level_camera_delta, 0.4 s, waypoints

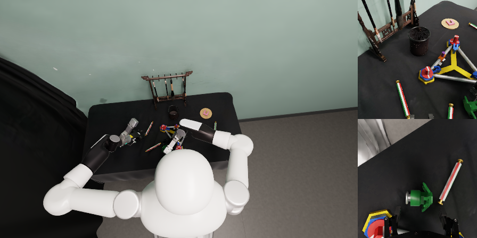R -102 1193 362, -44 88 -17, -80 -30 52, 69. L -281 1116 432, 47 71 52, 74 0 -67, 25. Camera 1267, -2 90 44, 100 2 0

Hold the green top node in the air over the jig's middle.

R479544492500500500501 L500500500500500500499
